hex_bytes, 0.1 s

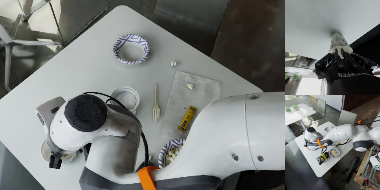R -247 664 164, -44 90 4, -9 0 -100, 21. Camera 765, 0 89 45, 100 -1 0

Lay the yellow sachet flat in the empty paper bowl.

86C7C470D7C484476EC17
